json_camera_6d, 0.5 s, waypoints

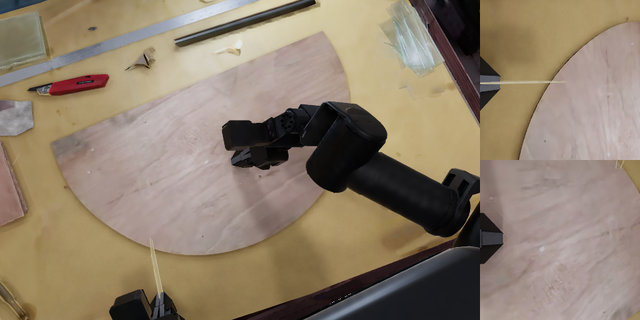R 0 0 827, -55 31 78, -20 -95 23, 0. L -142 263 712, -15 -28 95, 94 -34 5, 2. Camera 822, 0 -25 -97
{"right": {"position": [0.000, 0.000, 0.827], "rotation": [-0.811, 0.027, -0.584, -0.201, -0.951, 0.234], "gripper": 0.000}, "left": {"position": [-0.142, 0.263, 0.712], "rotation": [-0.306, -0.897, -0.318, 0.939, -0.339, 0.052], "gripper": 0.002}}

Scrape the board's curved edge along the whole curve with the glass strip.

{"right": {"position": [0.006, 0.006, 0.835], "rotation": [-0.825, 0.019, -0.565, -0.195, -0.947, 0.254], "gripper": 0.000}, "left": {"position": [-0.151, 0.267, 0.712], "rotation": [-0.294, -0.903, -0.314, 0.939, -0.334, 0.081], "gripper": 0.000}}
